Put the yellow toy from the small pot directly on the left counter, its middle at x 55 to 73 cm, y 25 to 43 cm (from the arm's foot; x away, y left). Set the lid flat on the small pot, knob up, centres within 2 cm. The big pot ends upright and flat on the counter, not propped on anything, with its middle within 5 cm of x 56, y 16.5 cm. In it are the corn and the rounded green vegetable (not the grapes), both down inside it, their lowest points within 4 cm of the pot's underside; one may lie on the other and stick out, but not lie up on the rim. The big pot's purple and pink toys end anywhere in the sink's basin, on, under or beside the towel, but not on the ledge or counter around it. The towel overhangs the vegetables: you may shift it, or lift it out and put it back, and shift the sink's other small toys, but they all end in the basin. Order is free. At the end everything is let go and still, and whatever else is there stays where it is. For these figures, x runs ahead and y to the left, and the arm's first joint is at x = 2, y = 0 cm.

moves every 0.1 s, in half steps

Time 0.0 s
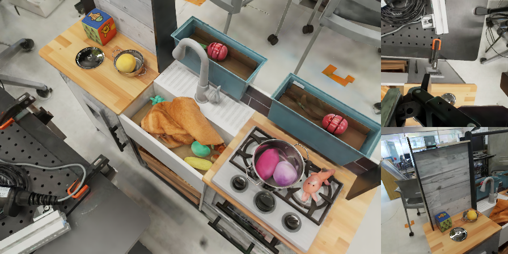C564 R388577330480598505416480550088e351487221

R517516528498504499500
R534534559499506497500
R556562585497512496500
R571582604494516495500
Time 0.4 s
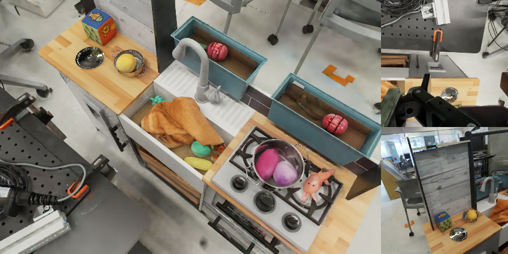C564 R392581334482598507417480552088e353484225

R582598614491518496500
R589608617489520495500
R595614620489522495500
R594618622489522495500
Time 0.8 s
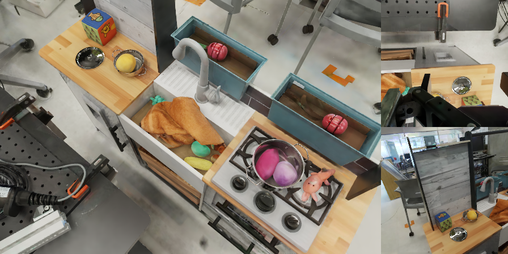C564 R403595349486599507422484560088e364477248

R594620622492522494500
R591622623492522494500
R592624621492522494500
R589626622492522494500
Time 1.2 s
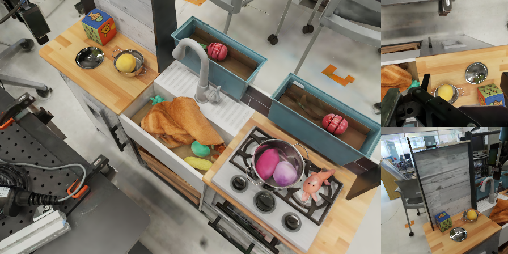C564 R417615366491599505429490570088e381480276

R589630622494522495500
R590632620495522493500
R591634618495522493500
R593634615495522493500
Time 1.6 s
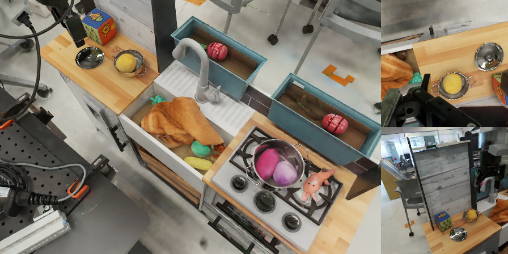C564 R428633380494600503436494577088e394491297

R586630611495522491500
R580624606495520491500
R568612593497518492500
R561598581497516492500
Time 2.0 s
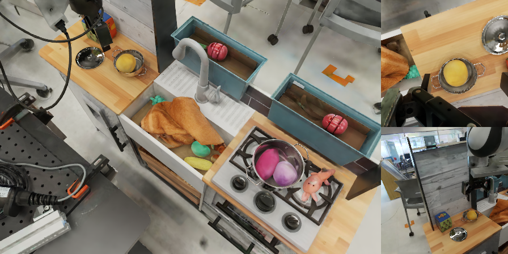C564 R438650392497600501444497583088e401507312

R552580566497512492500
R545566553497510492500
R532548536499508493500
R522534520498506495500
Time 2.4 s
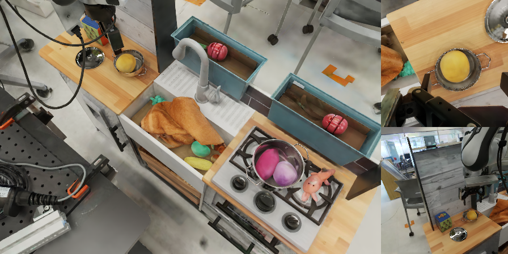C564 R442659398499600501448499585088e403516318

R514520512498504495500
R513508509
R513502509
R512500508
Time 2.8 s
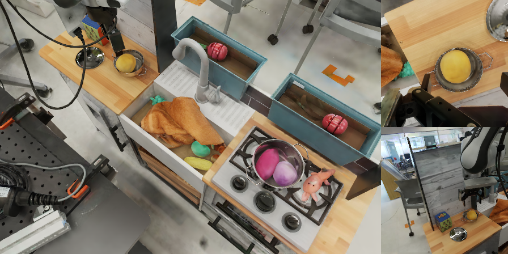C564 R443662399499600500449500586088e404518320

R512502508
R508502506
R505504504
hold
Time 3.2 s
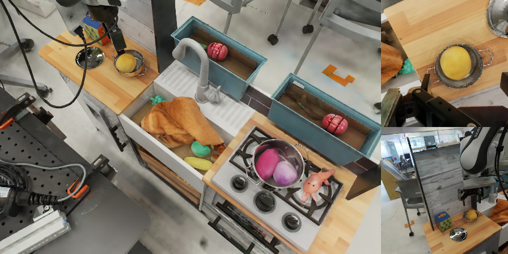C564 R444662399501600500449501586088e403519320

hold
hold
hold
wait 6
R509518513496496498492
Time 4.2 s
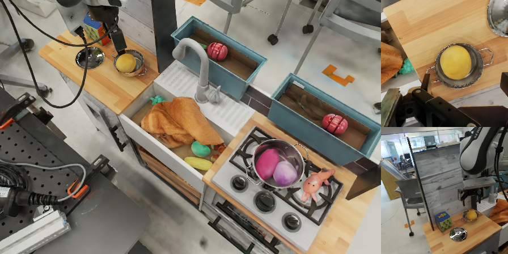C564 R444662400501600500449501586087e403520321

R520538528492490494492
R523568531486484488479
R522586528483482485486
R515578523486486487488
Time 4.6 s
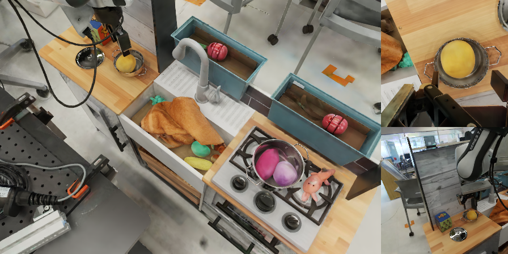C564 R446669402507600494443509582067e402527325

R513572515491490491500
R512562508494494495500
R514550503495496496500
R513542500
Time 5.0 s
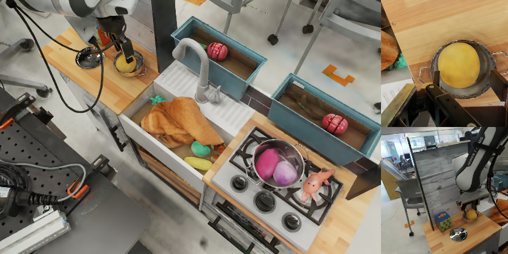C564 R447679403510599491441513580065e401536328

R509536500
R504530500
R504528500
R504520502
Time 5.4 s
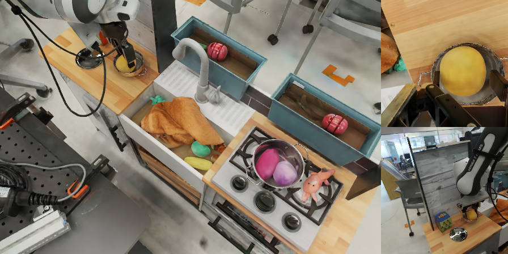C564 R448682402510599490441514579065e402539329

R502516501
R499514497
R498514495
R497514492
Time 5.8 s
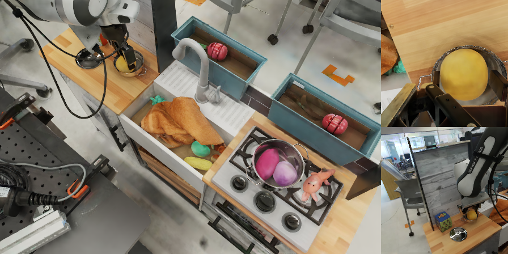C564 R448684401511599490441514579065e402540329

R497512492
R498508495
R498504495
R498502495
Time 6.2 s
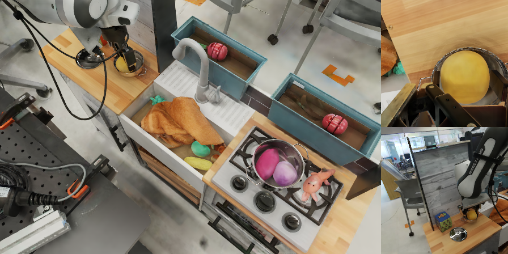C564 R448685401511599490441514579065e402541330

R498502495501500498460
R498502495501500498460
R496502494501500498460
R495502496500500500460
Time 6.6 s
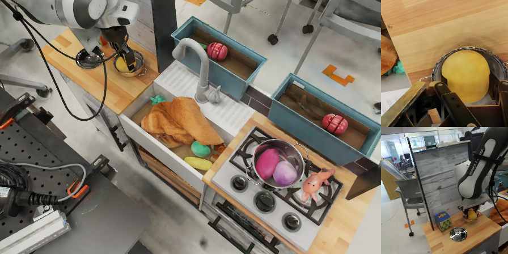C564 R448685401512599491441515579049e401541330

R496502494500500500460
R498500495499500502460
R498500495499500502460
R497498496
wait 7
R495476497
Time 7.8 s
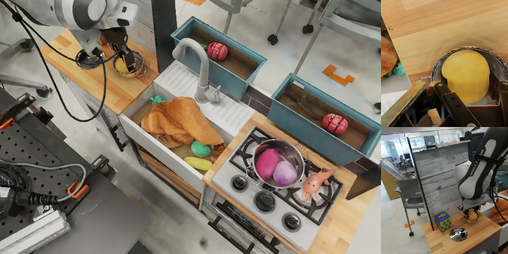C564 R447686400512599490441515579049e401540330

R491454496
R478426494502502501490
R470404492
R445382504507504495490
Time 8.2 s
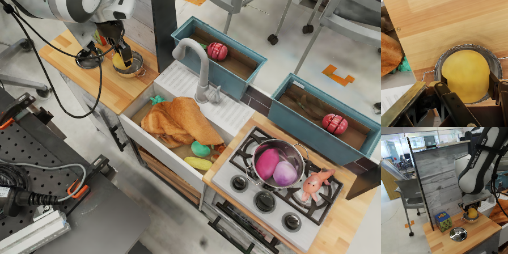C564 R446677400511599491441514580049e399533328

R422368513512508490490
R393384532517512484490
R373404545520514481490
R361440561523514480490
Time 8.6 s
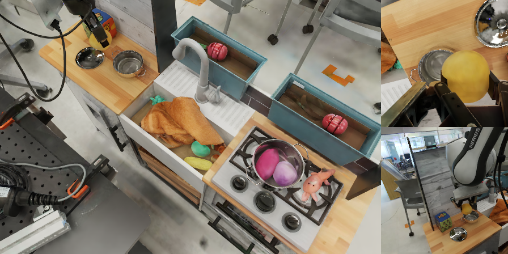C564 R430661406517599498446511583049e388519326

R361468574523514480490
R368486596523516480490
R377494614524516478490
R387512621524514478490
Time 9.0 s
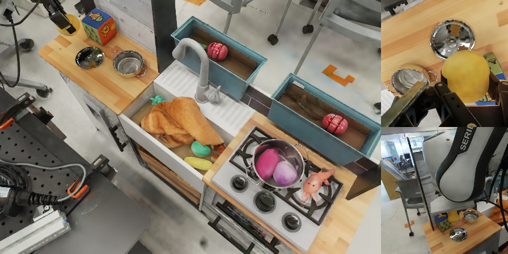C564 R406658416525597506454507588049e371518327

R394528626524512478490
R423564607520508481490
R451590590516504486490
R483604567512502488490
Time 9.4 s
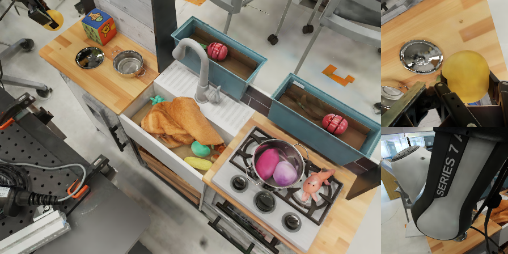C564 R392665426531595510459503591049e360527331

R503606553511500492490
R509590545510498494490
R505576540509498495490
R501562538508498497490
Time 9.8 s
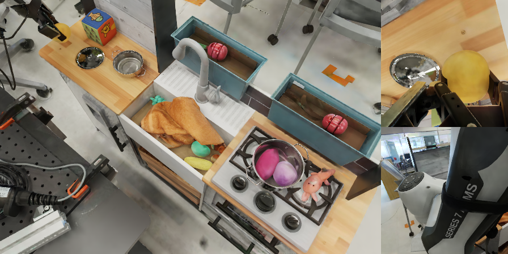C564 R393678426533594511459504591049e358538334

R499556538508498497490
R497546530507498499490
R494542522507498499490
R495530524507498499490
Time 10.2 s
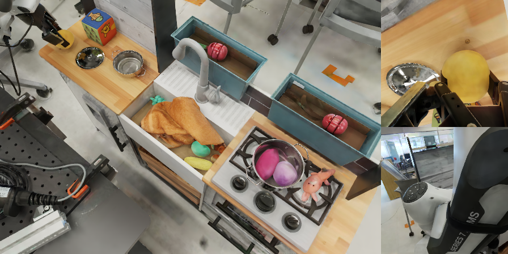C564 R393684425534594511459504591049e358542335

R494520526507498499490
R494512530507498499490
R495508533507498499490
R495506533507498499520
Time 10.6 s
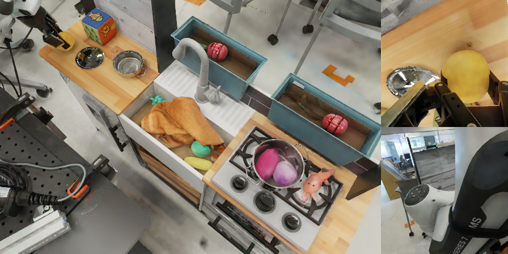C564 R393685425533593512459503591049e358544335

R496506531507498499520
R496506527505500498520
R497506519504500500514
R497504512503500499505
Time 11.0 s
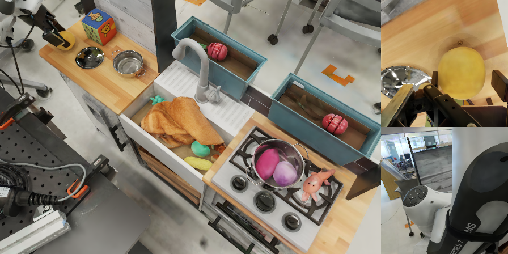C564 R393685428534593514458501591069e358546336

R497502505
hold
hold
R499496497
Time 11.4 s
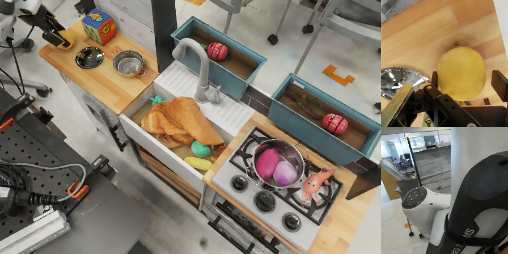C564 R392686429534593515458501591069e357547336

R502496496
R502496496
R500498496
R500498496
R500498496
R500498496
R500498496
R500498496
R489472486
R480446477
R484406456495496506500
R490374435491494513500
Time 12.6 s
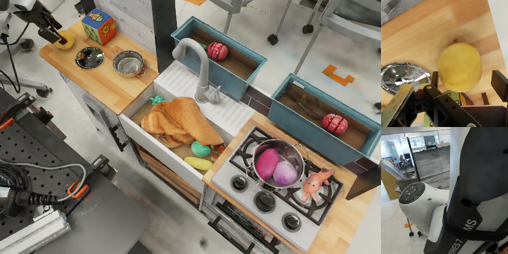C564 R391680428534593515458501591069e358541334

R531376419485486526495
R564392406477480538495
R585430413474478543489
R595458429477478542493
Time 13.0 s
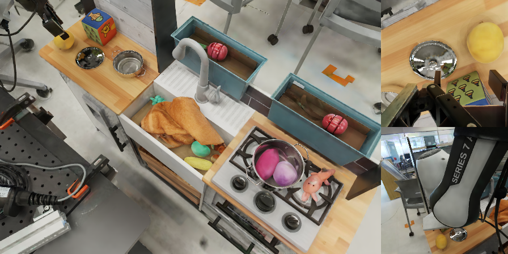C564 R399668419521597509453502588063e369525331

R580480455482480536487
R560496478485480531493
R529504485489484522494
R512504493494488517500
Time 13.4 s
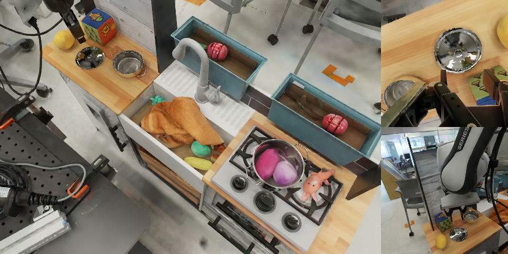C564 R413665412506600502447502584050e388521327

R498504499497492512500
R494504504496494507500
R495502506497494505500
R496502507498496504500
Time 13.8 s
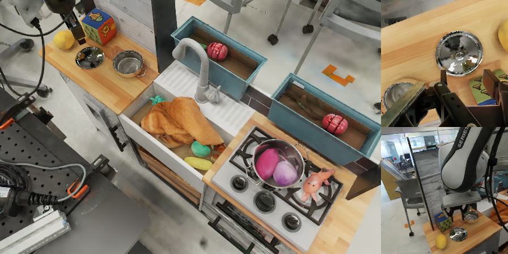C564 R413666411502600500445501583050e390522327

R498502508
R501502507
R503502508
R504504506
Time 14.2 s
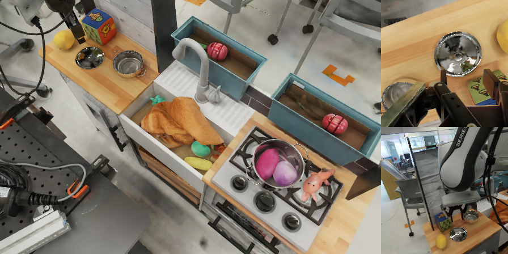C564 R413665412502600500444501583050e390522327

R503504504
R501504503
hold
hold
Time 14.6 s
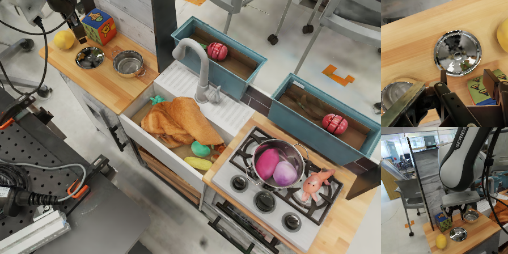C564 R413666412501600500443501582050e391523327

hold
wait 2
R504520511
R507540526
R508568524
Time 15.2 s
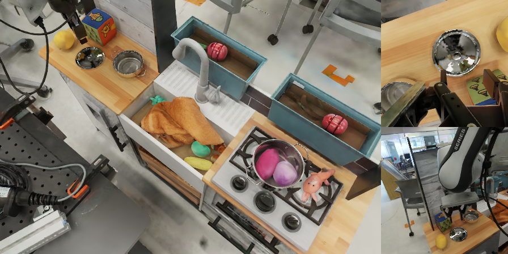C564 R413668413501600500444501583050e391525328

R506586519
R505574513
R504568511
R504556511
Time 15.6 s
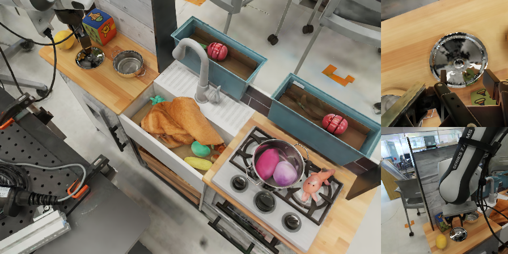C564 R413679413500600498444502583050e392534331

R504544511
R505538509
R505534509
R505528507
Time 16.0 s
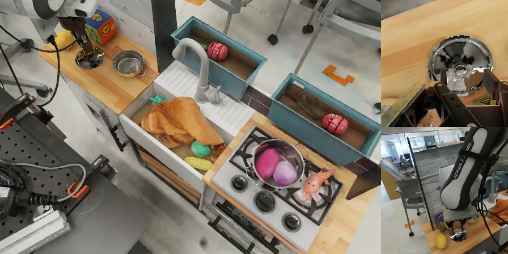C564 R413685413500600498444502583050e392538332

R505526507
R504522502
R503518499
R502516496
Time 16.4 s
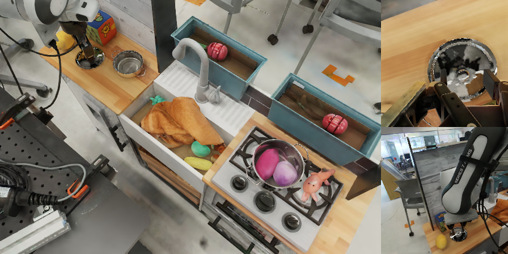C564 R413688413500600498444502583050e392540333

R502512496
R504508497
R503504499
hold
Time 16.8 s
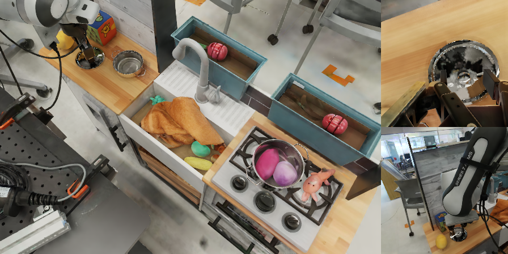C564 R413689412500600498444501583050e392541333

hold
R504500497503498499460
R503500495501498498460
R502500492501500498460
